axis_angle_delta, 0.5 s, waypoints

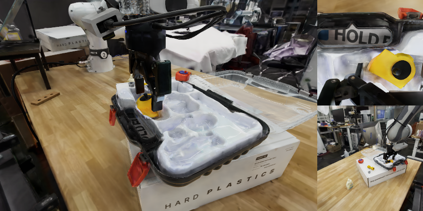R 425 -146 159, -2 1 -100, 38 92 0, 84. Camera 196 -368 330, 67 55 -50, 64 -77 0

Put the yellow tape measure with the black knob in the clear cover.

position: -0.2 0.0 -0.5; rotation: -0.57 -0.80 0.18 1.1
